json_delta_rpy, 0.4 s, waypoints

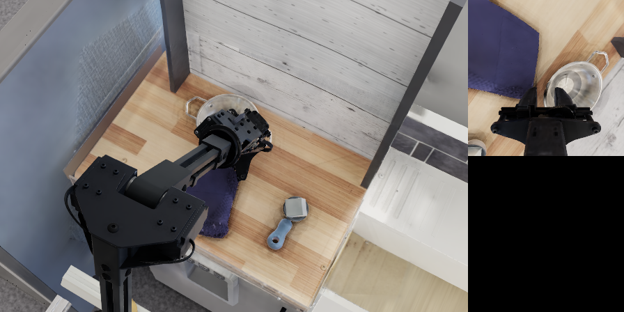R 334 44 26, 25 22 -94, 73 60 33, 24. Camera -7 -147 819, 38 21 -90, 49 -87 0

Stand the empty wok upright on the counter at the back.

{"arm": {"position": {"x": -2.7, "y": -2.8, "z": 9.8}, "rotation": {"roll": 0.0, "pitch": 0.1, "yaw": -0.2}, "grip": 0.50}}
